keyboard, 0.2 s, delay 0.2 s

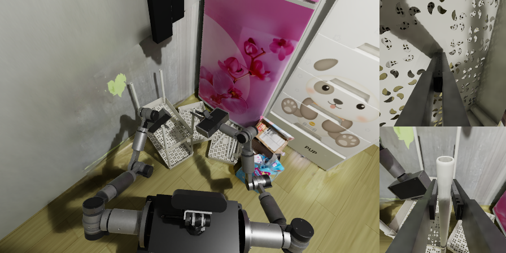R 45 928 647, -68 32 66, 70 0 72, 15. L -113 1191 711, 36 90 25, 74 -44 51, 0. Camera 1486, 2 86 52, 100 -3 0

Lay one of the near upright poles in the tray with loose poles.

R> d12 r19 s2 x15
